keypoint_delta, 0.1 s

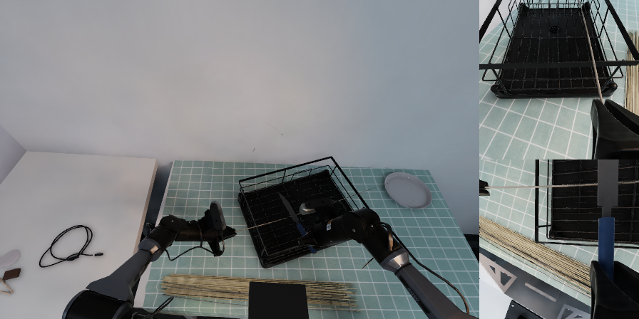R 203 713 280, -30 94 18, 92 23 32, 15. L -26 764 323, 76 61 23, 28 2 -96, 3. Camera 925, 0 77 63, 100 0 0

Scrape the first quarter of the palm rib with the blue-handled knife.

R505486465518501522491494509 L497524498500500496503502488
